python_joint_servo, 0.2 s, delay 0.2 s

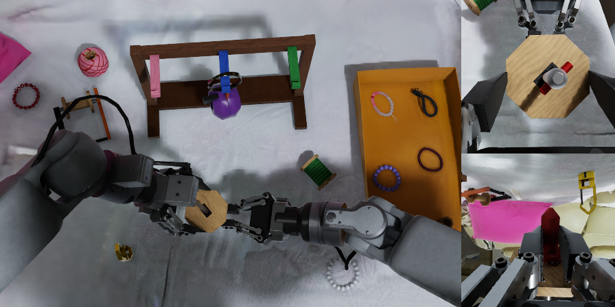R joints -15 56 -67 73 -135 -23 25, 401 91 99, 8 94 -33, -100 8 -2, 16. L joints 30 -40 23 -94 -13 13 60, 401 103 136, -2 -64 -77, -100 6 -2, 76. Camera 146 40 1229, 32 2 -95, 7 -100 0
right.servo_j([-0.259, 0.969, -1.173, 1.276, -2.363, -0.394, 0.431])
right.gripper.move(0.016)
left.servo_j([0.518, -0.690, 0.403, -1.643, -0.219, 0.229, 1.048])
left.gripper.move(0.076)

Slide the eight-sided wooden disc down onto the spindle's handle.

right.gripper.move(0.000)
left.servo_j([0.520, -0.691, 0.402, -1.640, -0.224, 0.229, 1.047])
left.gripper.move(0.089)
